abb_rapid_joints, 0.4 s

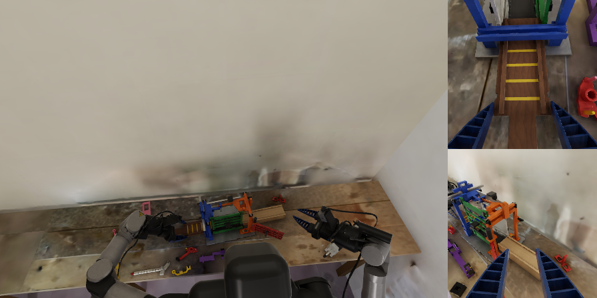R joints 8 -40 -53 -128 -109 81 -127, 328 -282 270, 67 67 -32, 71 -71 0, 34. L joints -48 76 -57 -76 -46 -61 3, 404 237 40, 8 -70 -71, -99 -11 0, 70. Camera -65 41 1203, 65 -4 -76, -9 -100 -3
T_ROB_R: MoveAbsJ [8.1,-40.4,-52.6,-128.2,-108.8,80.9,-126.5], vmax, fine, tool0;
T_ROB_R: g_MoveTo 34.4;
T_ROB_L: MoveAbsJ [-48.4,75.5,-57.0,-76.3,-45.8,-61.2,3.4], vmax, fine, tool0;
T_ROB_L: g_MoveTo 70.0;

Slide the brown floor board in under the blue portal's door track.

T_ROB_R: g_MoveTo 35.0;
T_ROB_L: MoveAbsJ [-48.7,75.2,-57.2,-77.4,-46.4,-60.2,2.3], vmax, fine, tool0;
T_ROB_L: g_MoveTo 29.3;
